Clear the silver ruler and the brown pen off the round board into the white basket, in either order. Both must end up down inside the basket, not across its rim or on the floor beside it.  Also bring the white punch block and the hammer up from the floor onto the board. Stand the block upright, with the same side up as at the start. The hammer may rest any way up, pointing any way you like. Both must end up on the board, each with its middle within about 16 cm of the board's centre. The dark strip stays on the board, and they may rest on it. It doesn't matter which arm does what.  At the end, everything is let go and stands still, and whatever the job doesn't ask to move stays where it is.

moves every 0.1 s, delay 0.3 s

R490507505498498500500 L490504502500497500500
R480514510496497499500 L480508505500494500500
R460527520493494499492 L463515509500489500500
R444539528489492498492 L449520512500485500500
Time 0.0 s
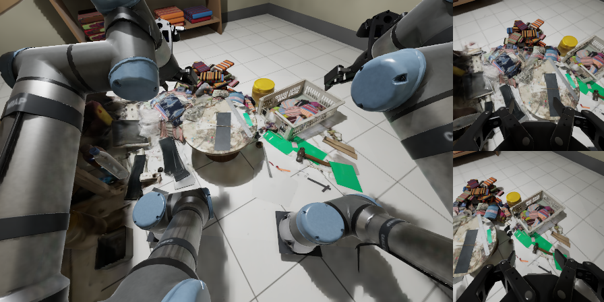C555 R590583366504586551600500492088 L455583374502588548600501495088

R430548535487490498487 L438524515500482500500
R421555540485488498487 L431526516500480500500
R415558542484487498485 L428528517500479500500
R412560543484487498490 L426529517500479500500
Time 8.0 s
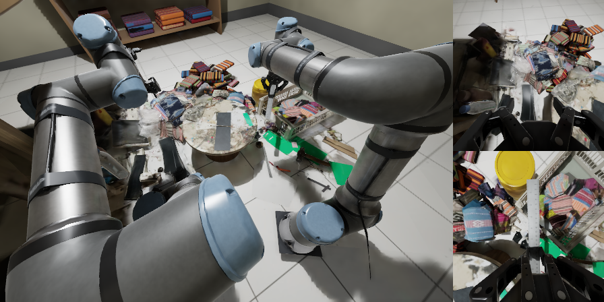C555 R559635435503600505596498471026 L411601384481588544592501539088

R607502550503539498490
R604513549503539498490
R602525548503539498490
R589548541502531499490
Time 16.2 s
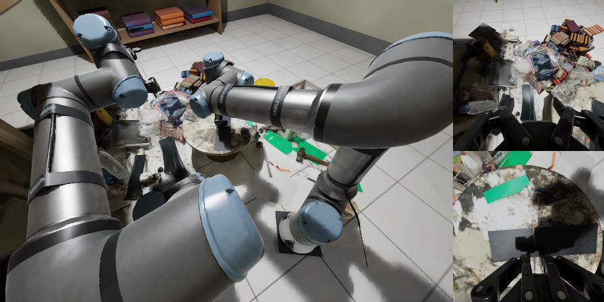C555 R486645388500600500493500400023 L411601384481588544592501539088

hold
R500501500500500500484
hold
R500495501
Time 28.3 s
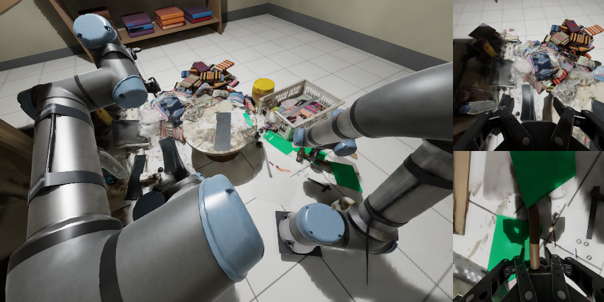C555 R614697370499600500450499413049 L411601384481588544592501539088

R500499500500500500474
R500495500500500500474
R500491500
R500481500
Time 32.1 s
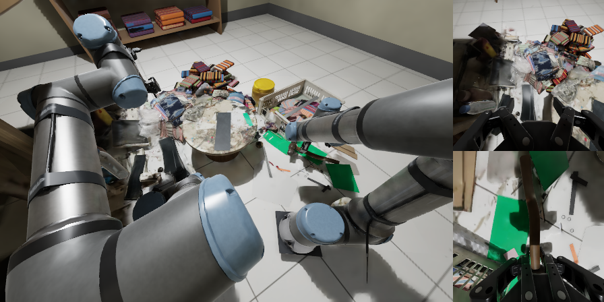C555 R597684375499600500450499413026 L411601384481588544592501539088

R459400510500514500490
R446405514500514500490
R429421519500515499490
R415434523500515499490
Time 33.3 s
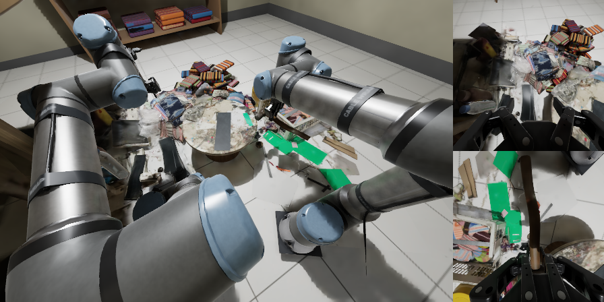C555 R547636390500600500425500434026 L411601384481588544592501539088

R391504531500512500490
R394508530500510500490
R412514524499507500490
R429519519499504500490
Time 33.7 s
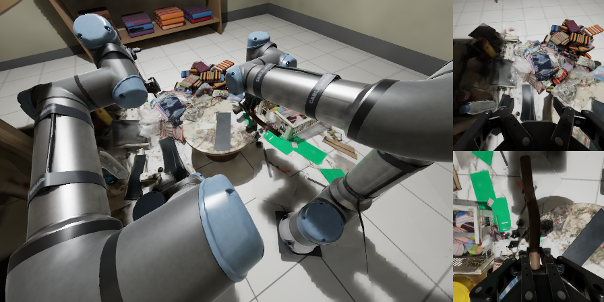C555 R521635399500600500417500444026 L411601384481588544592501539088

R453521513
R471522507
R485517504500500500530
R493512502500500500530
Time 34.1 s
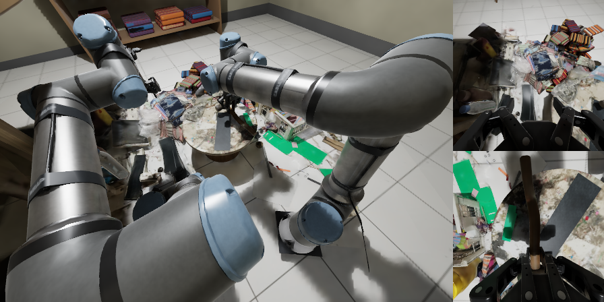C555 R500637405500600500414500449026 L411601384481588544592501539088

R497508501500500500530
R499506500500500499530
R500504499500500499529
R501504499500500499514
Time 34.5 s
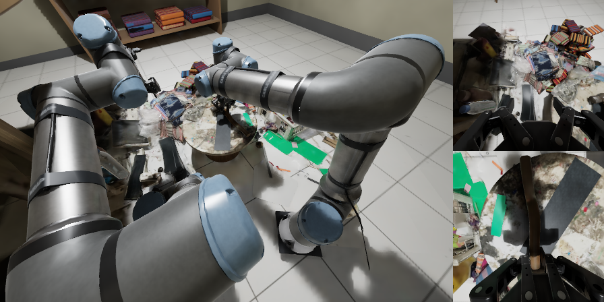C555 R493642407499600500414499450026 L411601384481588544592501539088

R501503499
R501503499
R501503499
R501502499
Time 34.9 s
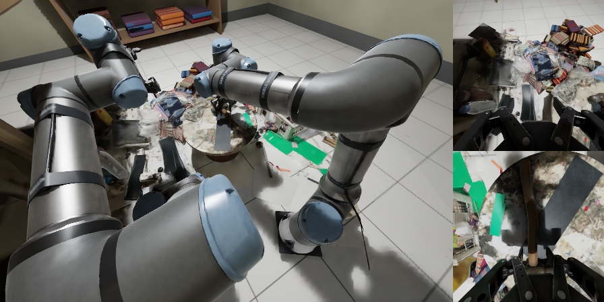C555 R493642407500600500414500450056 L411601384481588544592501539088

R501502499
R501502499
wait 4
R500488500
R500476500
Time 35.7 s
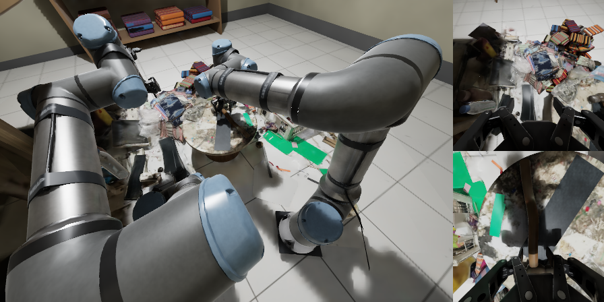C555 R493643407500600500414500450056 L411601384481588544592501539088

R504456498
R508439496
R527438485
R546442476500499501500
R566458465500497501506
R581473456500496501506
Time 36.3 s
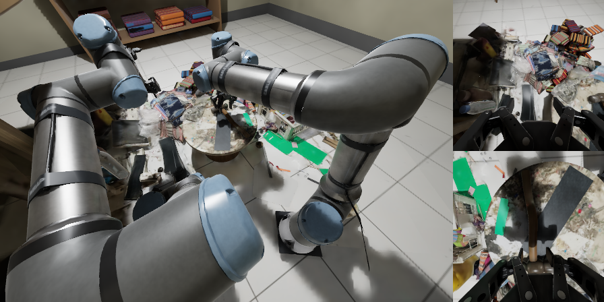C555 R494637406500600500414500450056 L411601384481588544592501539088

R590489451500494500510
R595500448500494500510
R597507447500493500511
R598510446500493500507
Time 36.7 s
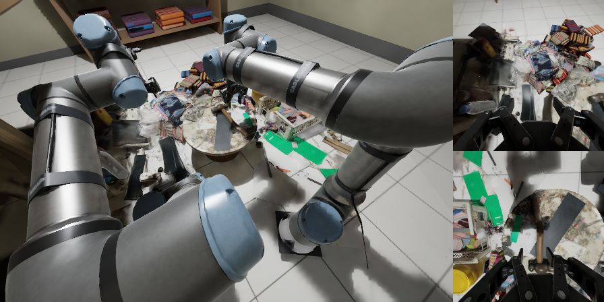C555 R508624399500600500415500448057 L411601384481588544592501539088

R598512446500493500510
R598513446500493500507
R598514445500494500510
R598514445500494500508
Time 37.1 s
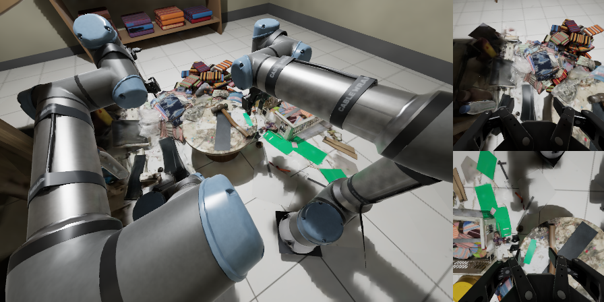C555 R530625386500600499418500443067 L411601384481588544592501539088

R597515444501494500510
R596516443501493500507
R595518441500493500510
R593519439500493500508
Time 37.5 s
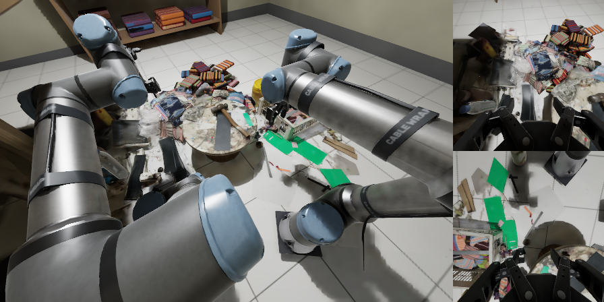C555 R554628373500600499421500439074 L411601384481588544592501539088

R591522437500493500509
R589524434500493500507
R585527431500493501505
R582530429500493501500
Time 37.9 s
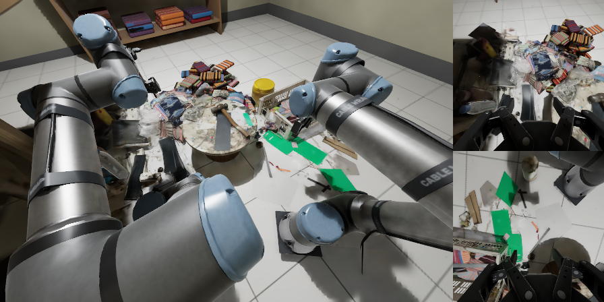C555 R577632359500600500425500434082 L411601384481588544592501539088

R575535425500493501500
R569539422500494500500
R561544418500494500500
R555548415501494500500
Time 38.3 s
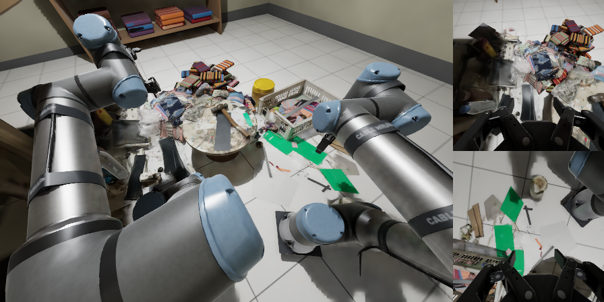C555 R598639343500600499429500430087 L411601384481588544592501539088

R550553415501493500500
R546556415501493500500
R541563422500494500500
R536568429500496500500
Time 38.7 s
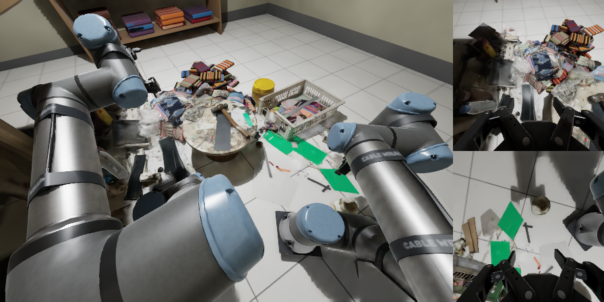C555 R612647326500600499432499427087 L411601384481588544592501539088

R527563446
R518557461
R511540476
R505526486
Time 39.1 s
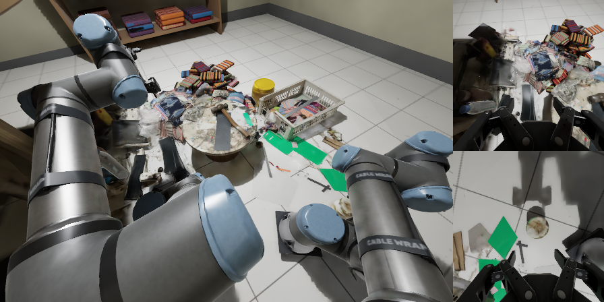C555 R624664305500600500436500423087 L411601384481588544592501539088

R503514493
R501507496
R501503498
hold
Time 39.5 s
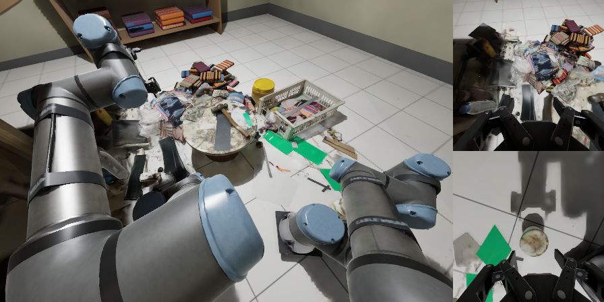C555 R627675298500600500437500422087 L411601384481588544592501539088

hold
hold
hold
R502506499
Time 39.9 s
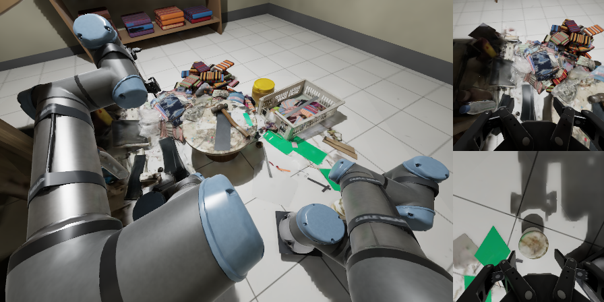C555 R628676297500600500437500422087 L411601384481588544592501539088

R505512498
R504518498
R504523498
R502526499
R501528499
R500527500
R500525500
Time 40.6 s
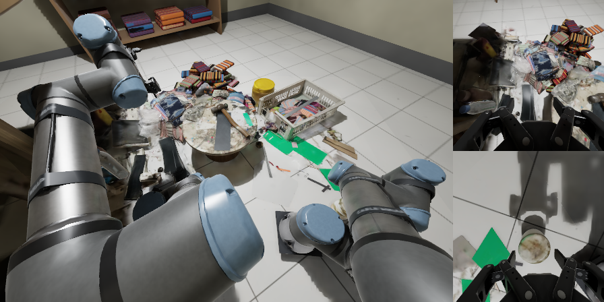C555 R629680297500600500437500422087 L411601384481588544592501539088

R500520500
R500515500
R500510500500499500460
R500506500500499500460
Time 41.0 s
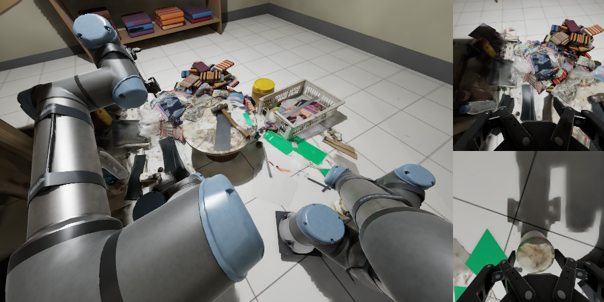C555 R629686297500600500437500422087 L411601384481588544592501539088

R500503500500500500460
hold
R500500500500500500460
R499498500500500500460
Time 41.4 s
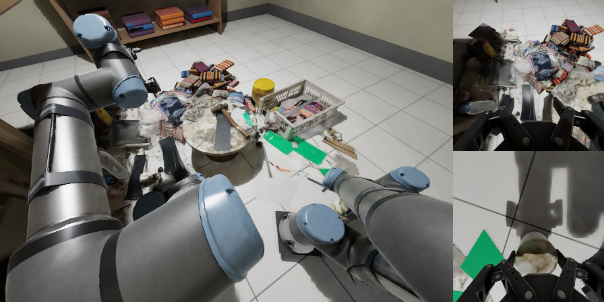C555 R629689297500600500437500422084 L411601384481588544592501539088

R499493500500500500460
R499488500
R500476501
R501466502
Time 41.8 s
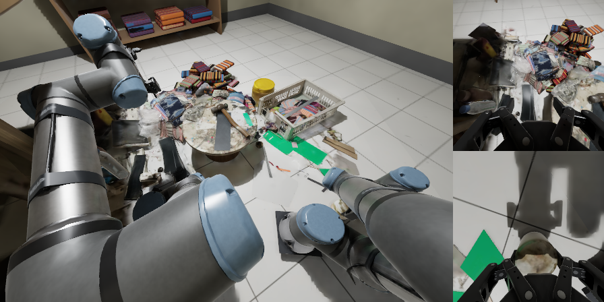C555 R629689297500600500437500422080 L411601384481588544592501539088

R501465502
R501468501
R501477501
R500485501
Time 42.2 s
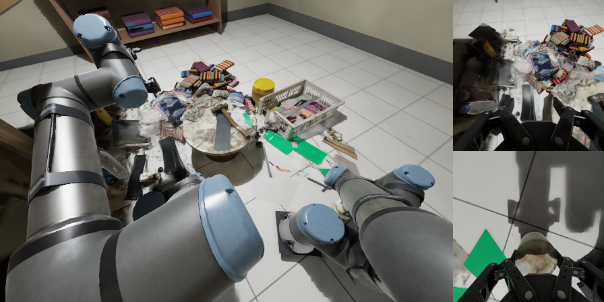C555 R628685296500600499437499422080 L411601384481588544592501539088

R501491501
R501495501
R501497502
R501498501
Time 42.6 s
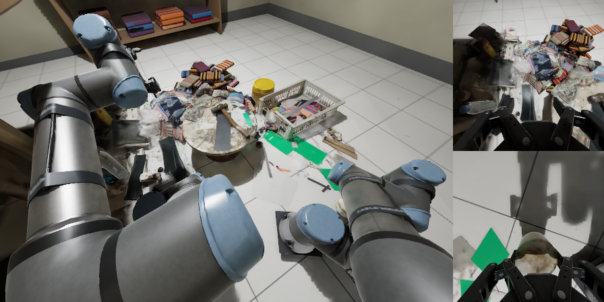C555 R628679296500600499437499422080 L411601384481588544592501539088

R501498502
R501498501
R501498501
R500498501
R500498501
R500498502
R501498502
R501499502
R501499502
R499484504
R498470506
R489447516
R480429527
R469419540
